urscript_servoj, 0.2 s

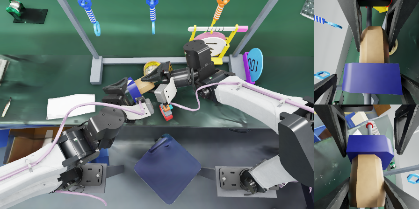R joints 33 104 60 10 -57 -88, 293 48 176, -7 95 -30, 50 30 82, 40. L joints -55 63 29 5 -33 47, 264 99 186, 87 -28 -39, -47 -32 -82, 83. Camera 55 3 715, 30 2 -95, 2 -100 -2
servoj([0.5726, 1.8103, 1.0531, 0.1721, -0.9886, -1.5330]) # right
rq_move(141) # right
servoj([-0.9536, 1.0930, 0.5113, 0.0869, -0.5784, 0.8193]) # left
rq_move(19) # left

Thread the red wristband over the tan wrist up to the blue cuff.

rq_move(255) # right
servoj([-0.9570, 1.0961, 0.5108, 0.0857, -0.5612, 0.8384]) # left
rq_move(16) # left
